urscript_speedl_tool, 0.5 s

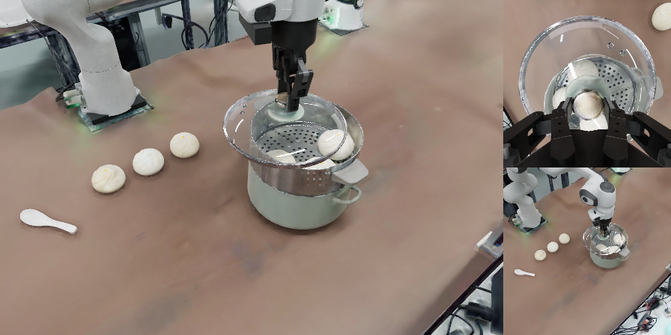R 71 398 567, 1 100 -2, -28 2 96, 41. Camera 718, 1 72 69, 100 -1 0

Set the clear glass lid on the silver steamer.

speedl(in_tool([-0.071, 0.015, 0.023, 0.00, 0.00, 0.00]), a=5)
rq_move(254)
